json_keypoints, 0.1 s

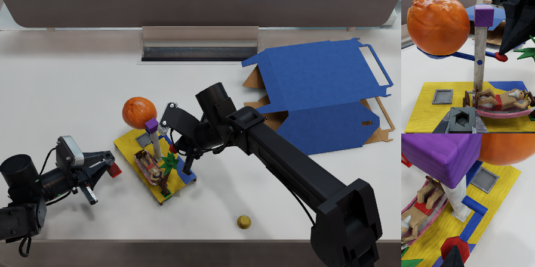R 437 72 115, 20 63 -75, 96 -29 0, 0. L 401 230 123, 60 -79 -16, -79 -61 1, 20. Camera -3 10 867, 53 1 -85, 1 -100 -1
{"right": {"points": [414.0, -4.4, 204.5, 427.9, 74.5, 114.6, 447.1, 68.7, 114.7]}, "left": {"points": [329.0, 324.4, 142.1, 384.8, 218.1, 123.0, 416.5, 242.2, 122.5]}}

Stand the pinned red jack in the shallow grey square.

{"right": {"points": [414.4, -4.9, 203.0, 428.0, 72.8, 112.0, 447.5, 66.7, 112.0]}, "left": {"points": [360.6, 322.5, 134.1, 426.5, 223.4, 116.0, 442.2, 235.9, 116.0]}}
